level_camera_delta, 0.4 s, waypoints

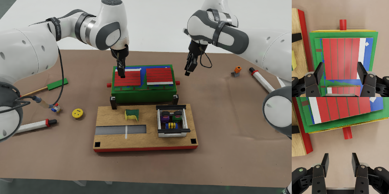R 207 685 638, -19 97 -18, 14 21 97, 44. L -108 666 618, 1 100 2, -3 -2 100, 71. Camera 827, 0 82 57, 100 0 0

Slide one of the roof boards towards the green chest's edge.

R502504502481518519501 L570513514498499500499
